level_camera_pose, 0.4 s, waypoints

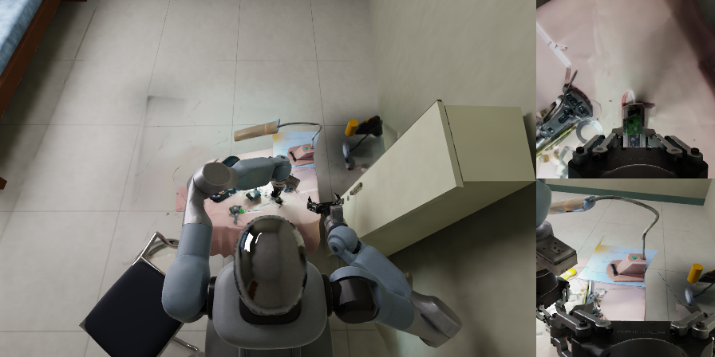R 230 1158 537, -9 55 83, 99 -5 14, 104. L 54 1353 608, 0 100 1, -45 1 -89, 23. Camera 1386, 1 88 47, 100 -1 0
R558790384491555583599495514104 L513838402500600501455501411023

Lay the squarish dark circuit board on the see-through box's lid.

L514841401501600500455500411038
